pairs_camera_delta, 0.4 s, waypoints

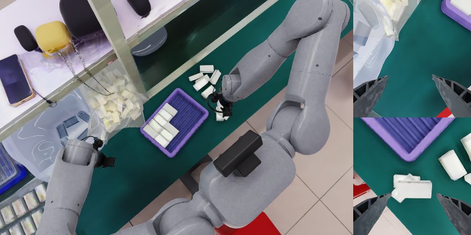R 217 -55 1047, 0 24 97, -7 -97 24, 82. L -308 184 939, 0 24 97, 98 18 -4, 81. Camera 1089, 0 -23 -97

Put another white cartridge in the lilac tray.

R: position x=+0 y=+4 z=+19 rotation rx=+0.2 ry=+0.0 rz=-0.3 grip=+1 | L: position x=+0 y=+0 z=+0 rotation rx=+0.1 ry=+0.0 rz=+0.0 grip=+1
